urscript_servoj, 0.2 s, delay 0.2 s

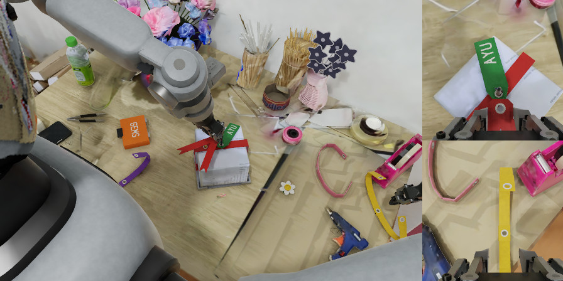R joints 56 50 -145 77 95 -19 -34, 526 -435 113, 18 15 -97, 63 -77 0, 34. L joints 145 58 -97 -117 -160 8 -67, 422 30 174, 33 -6 -94, -18 -98 0, 29. Camera -14 -225 848, 50 31 -81, 52 -85 0
servoj([0.9840, 0.8793, -2.5286, 1.3436, 1.6580, -0.3254, -0.5947]) # right
rq_move(171) # right
servoj([2.5226, 1.0154, -1.6869, -2.0385, -2.7887, 0.1384, -1.1636]) # left
rq_move(182) # left

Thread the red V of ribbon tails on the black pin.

servoj([0.9751, 0.8762, -2.5265, 1.3294, 1.6540, -0.3171, -0.6028]) # right
rq_move(172) # right
servoj([2.5645, 1.0045, -1.7368, -2.0315, -2.7747, 0.1510, -1.2013]) # left
rq_move(199) # left
